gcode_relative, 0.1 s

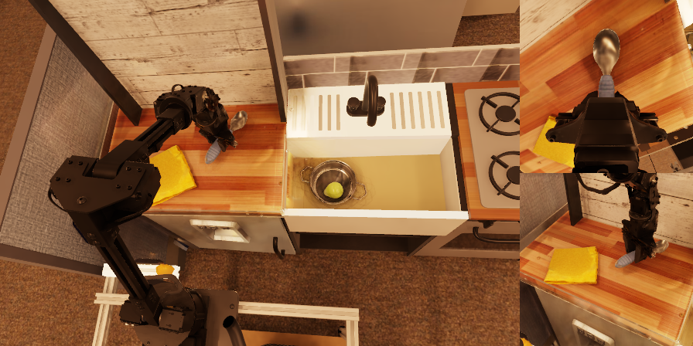R 334 -33 38, -1 -1 -100, -49 -87 1, 21. Camera 8 -249 700, 36 18 -92, 8 -98 -16

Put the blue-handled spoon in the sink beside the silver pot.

G91 G1 X0.0 Y0.0 Z0.0 A0.0 B0.0 C0.0 S0.0
